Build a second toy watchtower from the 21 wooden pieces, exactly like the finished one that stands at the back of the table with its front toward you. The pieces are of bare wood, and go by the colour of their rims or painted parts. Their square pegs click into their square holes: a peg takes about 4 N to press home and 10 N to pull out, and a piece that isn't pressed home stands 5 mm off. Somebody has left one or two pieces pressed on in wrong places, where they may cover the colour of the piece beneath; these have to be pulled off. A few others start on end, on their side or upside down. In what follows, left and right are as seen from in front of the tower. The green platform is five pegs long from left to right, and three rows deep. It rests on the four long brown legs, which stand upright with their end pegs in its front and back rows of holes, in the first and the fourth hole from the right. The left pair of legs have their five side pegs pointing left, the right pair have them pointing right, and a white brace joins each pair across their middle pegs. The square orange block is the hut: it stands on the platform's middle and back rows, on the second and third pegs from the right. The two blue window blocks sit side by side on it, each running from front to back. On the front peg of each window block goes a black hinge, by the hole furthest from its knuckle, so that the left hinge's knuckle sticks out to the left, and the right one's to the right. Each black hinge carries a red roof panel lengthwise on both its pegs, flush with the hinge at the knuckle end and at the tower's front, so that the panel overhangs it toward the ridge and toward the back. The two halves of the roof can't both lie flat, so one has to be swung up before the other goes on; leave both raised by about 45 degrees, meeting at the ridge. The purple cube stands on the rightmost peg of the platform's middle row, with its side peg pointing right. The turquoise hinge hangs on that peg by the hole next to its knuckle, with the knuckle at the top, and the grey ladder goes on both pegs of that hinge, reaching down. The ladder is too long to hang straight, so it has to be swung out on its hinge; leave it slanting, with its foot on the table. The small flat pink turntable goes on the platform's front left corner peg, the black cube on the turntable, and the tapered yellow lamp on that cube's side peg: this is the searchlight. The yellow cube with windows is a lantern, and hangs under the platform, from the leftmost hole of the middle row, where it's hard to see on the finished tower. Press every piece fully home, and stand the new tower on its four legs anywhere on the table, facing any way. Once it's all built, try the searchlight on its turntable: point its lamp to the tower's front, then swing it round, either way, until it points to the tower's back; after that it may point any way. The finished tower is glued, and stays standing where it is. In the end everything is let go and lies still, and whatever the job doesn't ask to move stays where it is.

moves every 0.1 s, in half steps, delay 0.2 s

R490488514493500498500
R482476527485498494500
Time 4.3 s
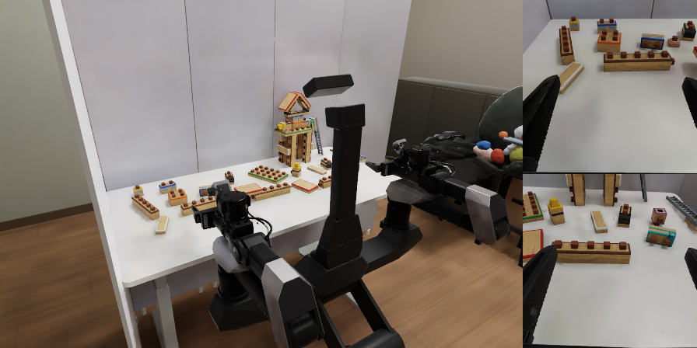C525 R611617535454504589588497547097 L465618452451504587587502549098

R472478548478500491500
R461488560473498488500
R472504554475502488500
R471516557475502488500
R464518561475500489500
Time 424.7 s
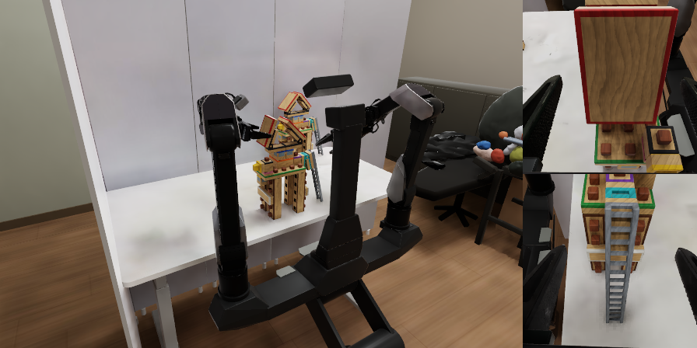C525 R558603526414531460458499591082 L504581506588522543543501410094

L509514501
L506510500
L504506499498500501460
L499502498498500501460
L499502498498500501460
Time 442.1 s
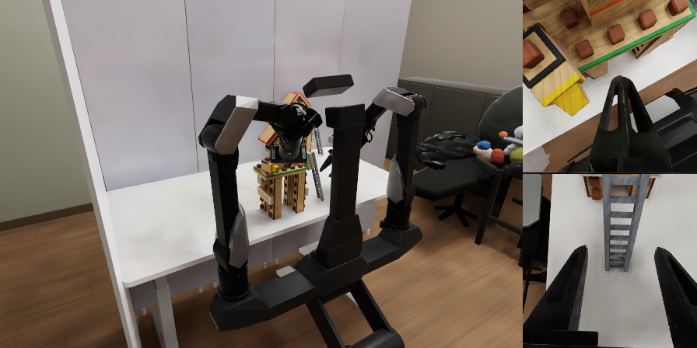C525 R562630530428559463454500589050 L522606490499577564600499503000

L494500515498490501500
L501496515502494499500
L501494510
L502494506
L502494506
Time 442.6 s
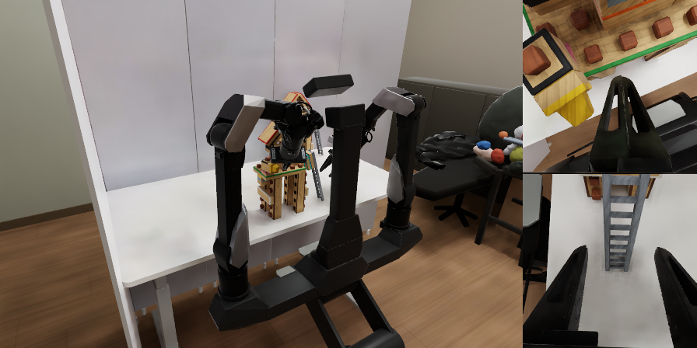C525 R562630530428559463454500589050 L520607492492579561599502511000

L502494506
L502494506
L502494506
L501494504
L501494504
L501496504
L502492506
L503488508502500495500
L496488501
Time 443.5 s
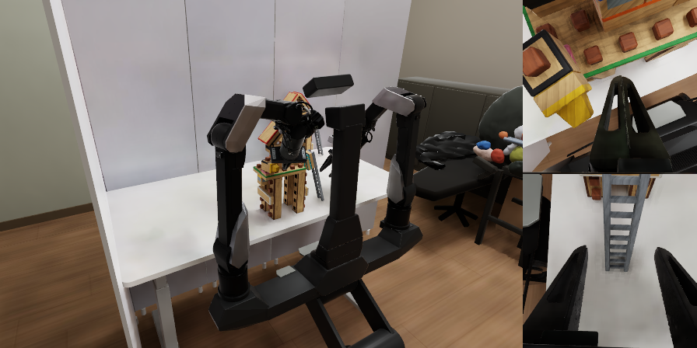C525 R562630530428559463454500589050 L520607492491579561599503511000

L490488495504498494500
L488488496504498494500
L487488494
L489488493
L490488489
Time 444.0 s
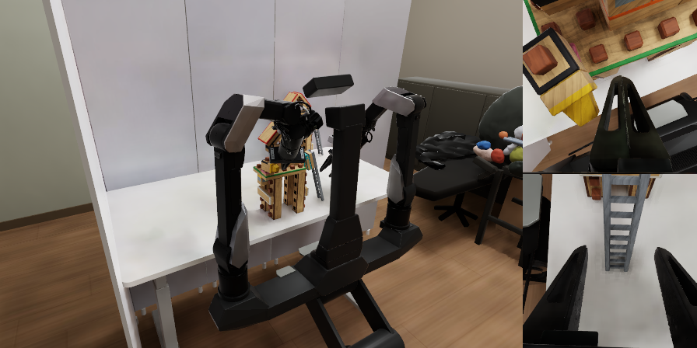C525 R562630530428559463454500589050 L519607491491579561599502512000

L491490486503502497500
L493494486501504497500
L497502486
L495514487496504506500
L496518489494504506500
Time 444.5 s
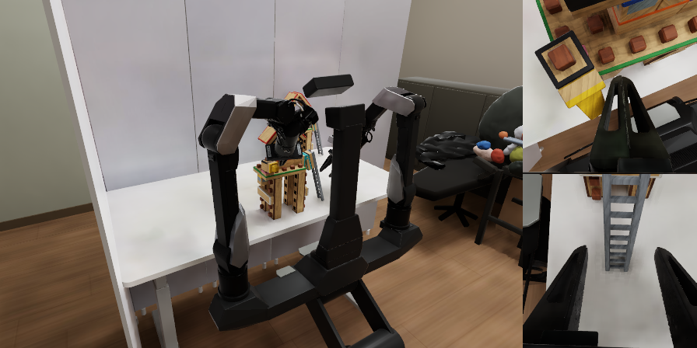C525 R562630530428559463454500589050 L517603490495576565599496512000

L495520487492504509500
L495520487492502509500
L495520487492502509500
L497516491496502506500
L498510494
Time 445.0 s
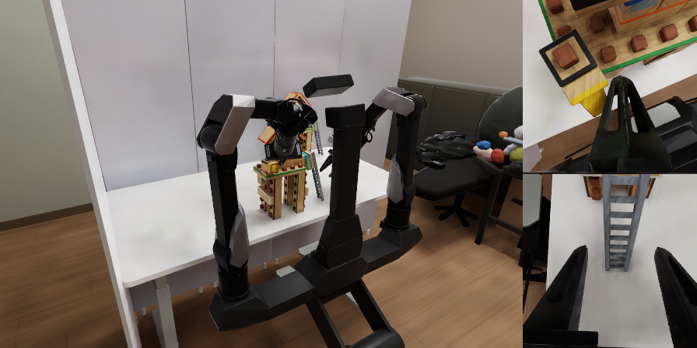C525 R562630530428559463454500589050 L517603490495576564599497512000

L499504496
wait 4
L500502500
L501506502500496500500
L494506494500498500500
L489504487498504501500
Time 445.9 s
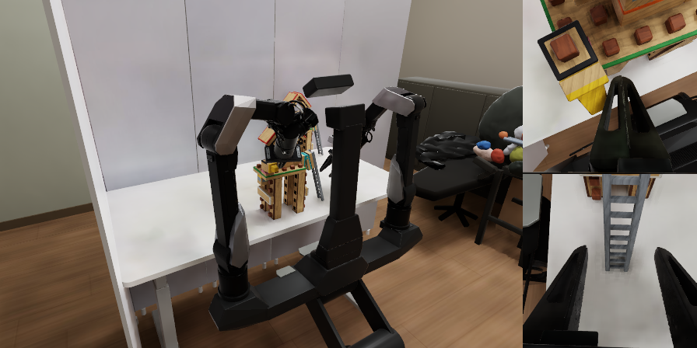C525 R562630530428559463454500589050 L517605489493577563599499511000

L486502484
L487498486499504498500
L480500484500506500500
L473500482500510500500
L466498486502510499500
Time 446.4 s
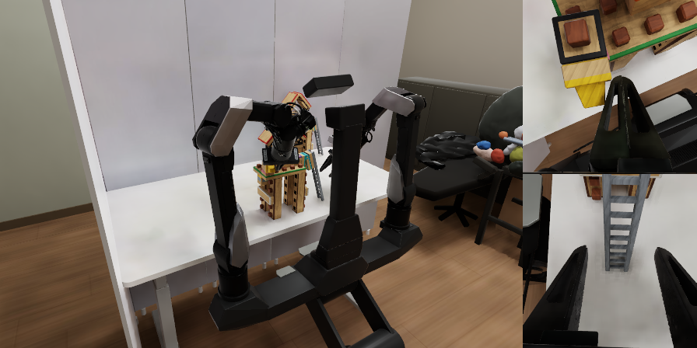C525 R562630530428559463454500589050 L514606486494578563600500509000

L463498491501506497500
L461500497501506497500
L460500501500506500500
L460500507502506499500
L464500512502506499500
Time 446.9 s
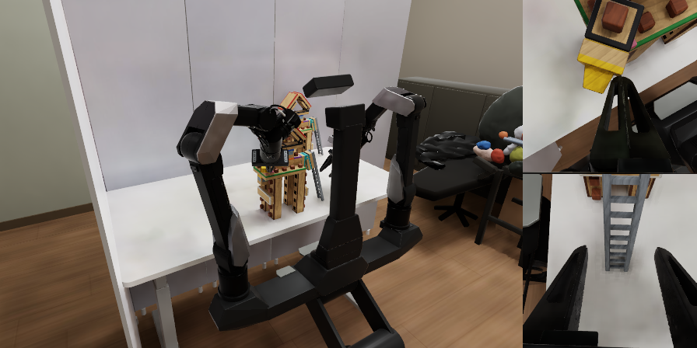C525 R562630530428559463454500589050 L507606483500578563600500499000

L465500516502504499500
L467500522502504499500
L471498527501504497500
L472498531501504497500
L478498535502506499500
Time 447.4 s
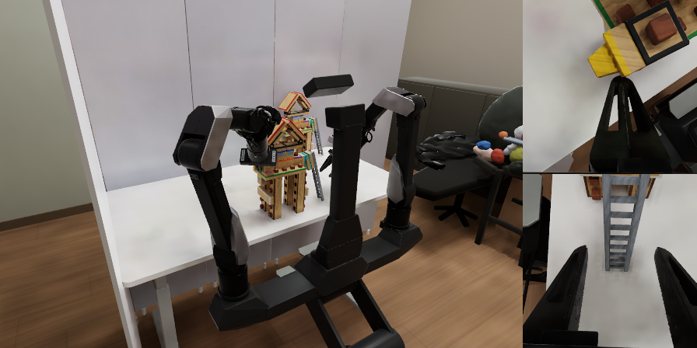C525 R562630530428559463454500589050 L500607486505578562600500491000

L483498537502506499500
L490498537500506500500
L492494539502506499500
L495494527
L500494525502502499500
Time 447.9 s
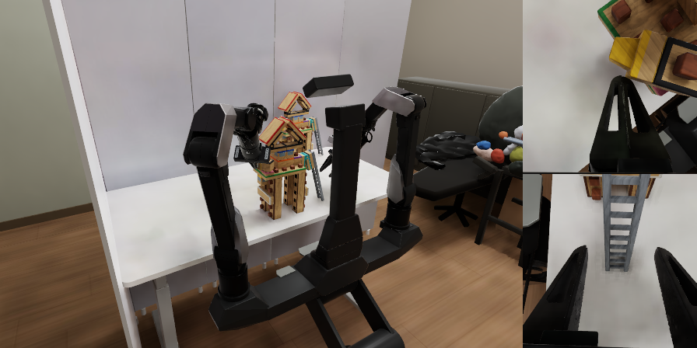C525 R562630530428559463454500589050 L497607493510578561599500484000

L504496524502504499500
L504496524502506499500
L505496520
L506494519502504499500
L508494516
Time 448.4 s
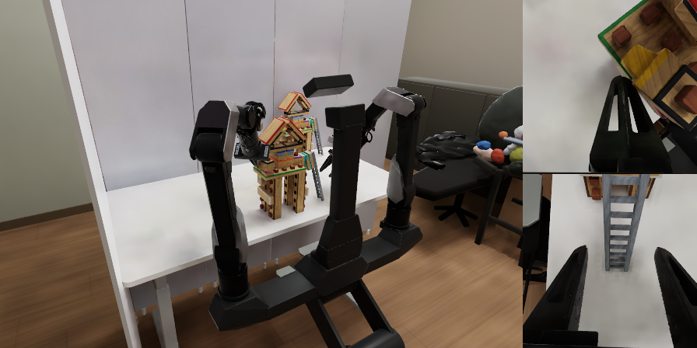C525 R562630530428559463454500589050 L497607498512578561598500481000

L508494516502504499500
L508494516
L506496513
L503496508
L502494506
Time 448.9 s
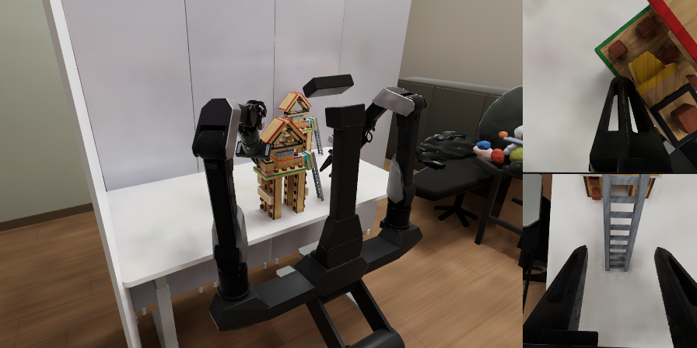C525 R562630530428559463454500589050 L498607501513578561598500479000

L502494506
L501496504
L501496504
L501496504
hold
hold
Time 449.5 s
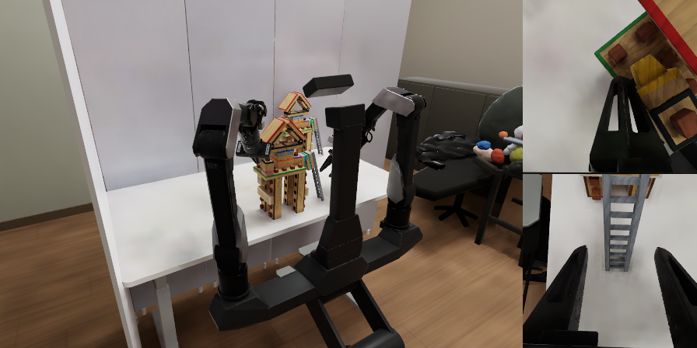C525 R562630530428559463454500589050 L499606501513578561598500479000

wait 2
L493500498
L485500494
L486480484
L485462474
L483444468502500499514
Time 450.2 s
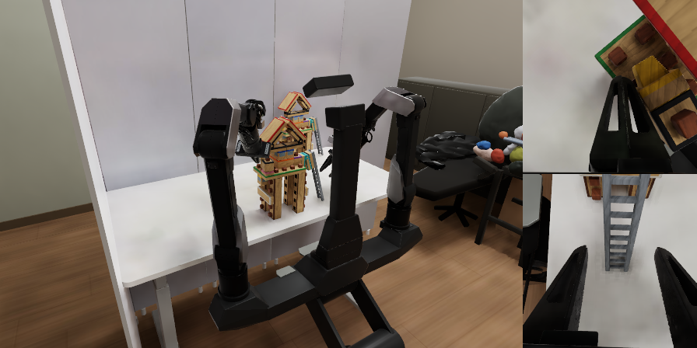C525 R562630530428559463454500589050 L498606501515578561597499478000

L479442465502500499514
L470442462502498499540
L464444457502498499540
L474464473502498499535
L488484489503498501517
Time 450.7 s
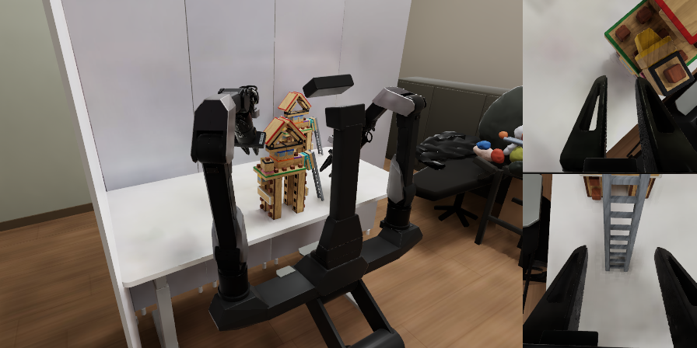C525 R562630530428559463454500589050 L494594493515578561597499476033

L497500497498498501506
L497504497
L497502499
hold
hold
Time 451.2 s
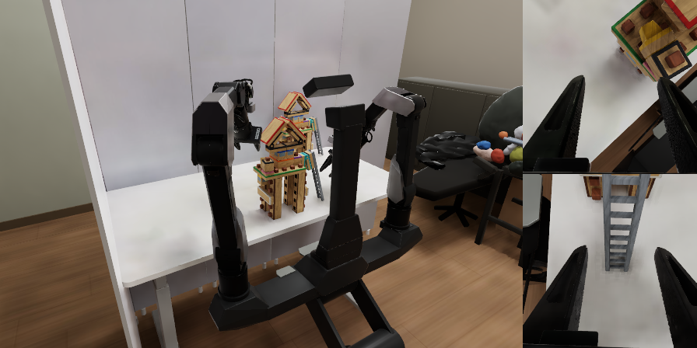C525 R562630530428559463454500589050 L492590491515577562597499477059

hold
hold
hold
hold
hold
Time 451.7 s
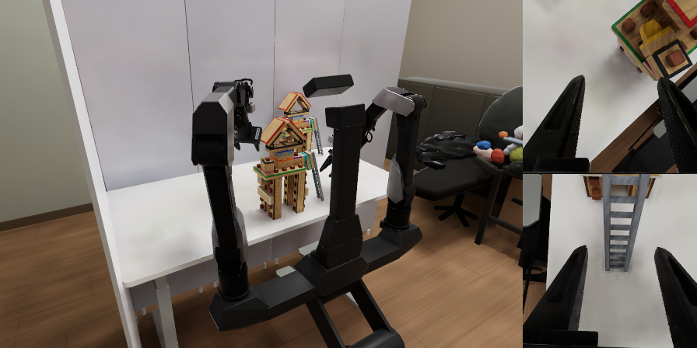C525 R562630530428559463454500589050 L491591491515577561597499477059

hold
hold
hold
hold
hold
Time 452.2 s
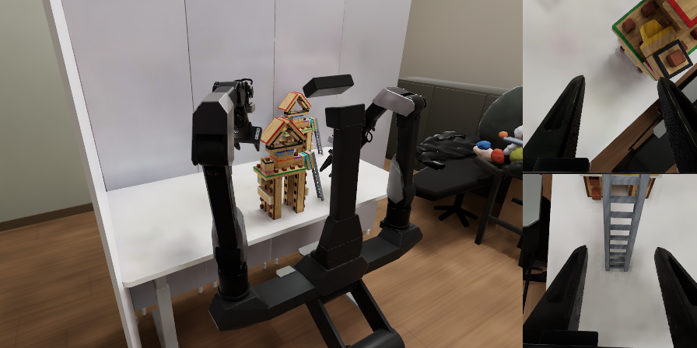C525 R562630530428559463454500589050 L491591491515577561597499477059

done
